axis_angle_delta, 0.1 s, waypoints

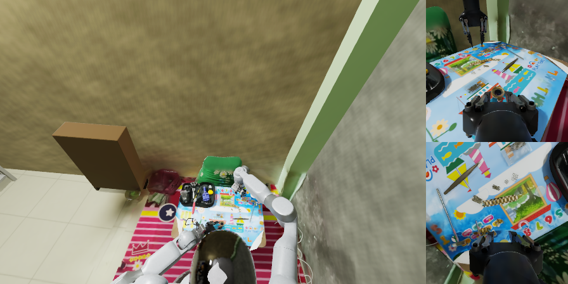R 651 -136 36, 8 -7 -99, 53 85 -1, 35. L 441 -18 12, 56 -63 -54, -75 -67 0, 33. Camera -43 26 1274, 70 4 -71, 9 -100 3

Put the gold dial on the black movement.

right position: 1.8 -0.6 0.0; rotation: 0.55 -0.57 -0.60 0.6; gripper: 3.5
left position: 0.1 0.0 0.0; rotation: 0.35 -0.63 0.69 0.2; gripper: 2.7
